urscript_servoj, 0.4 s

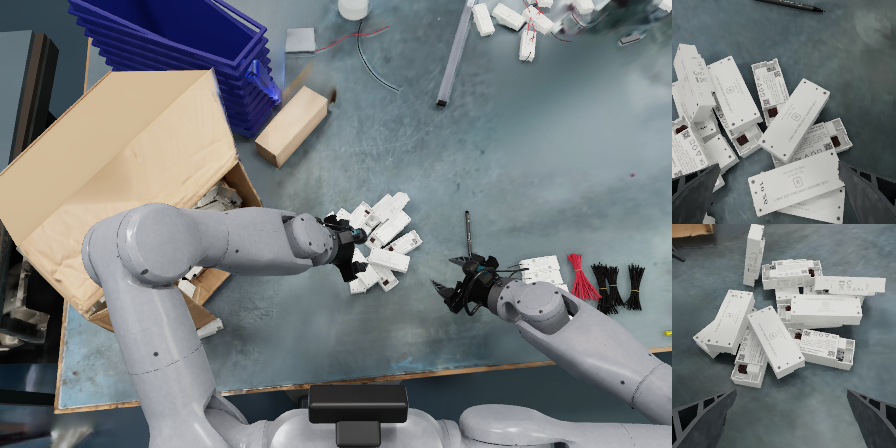R joints -77 6 38 -123 65 7 8, 345 -213 164, 51 52 -68, 72 -70 0, 62. L joints -27 -73 58 -108 -103 3 0, 393 -31 160, 23 -52 -82, -95 -31 -7, 65. Camera 50 34 1220, 36 -1 -93, 0 -100 1
servoj([-1.3390, 0.0985, 0.6561, -2.1529, 1.1326, 0.1229, 0.1397]) # right
rq_move(53) # right
servoj([-0.4690, -1.2670, 1.0128, -1.8907, -1.7987, 0.0599, 0.0042]) # left
rq_move(45) # left

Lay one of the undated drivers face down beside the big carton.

rq_move(54) # right
servoj([-0.4527, -1.4367, 0.9919, -1.6388, -1.6941, 0.1501, -0.2998]) # left
rq_move(50) # left
